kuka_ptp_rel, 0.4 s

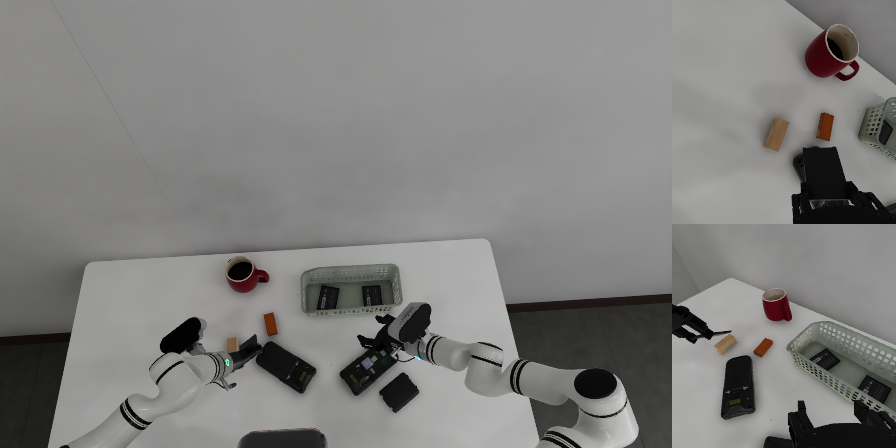R joints 49 63 12 94 57 1 -148, 402 -113 155, 43 57 -70, 71 -69 -12, 61. L joints -26 -84 -67 -110 -52 80 100, 349 183 136, 32 -23 -92, 47 -80 37, 52. Camera 71 -19 1275, 49 -1 -87, -3 -100 0

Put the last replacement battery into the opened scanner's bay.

R: PTP_REL {A1 0.96, A2 -1.07, A3 -11.47, A4 -5.43, A5 -14.12, A6 23.60, A7 2.53}
R: GRIP(62.0)
L: PTP_REL {A1 -4.04, A2 -1.68, A3 -6.06, A4 12.49, A5 -15.02, A6 1.66, A7 1.40}
L: GRIP(41.2)
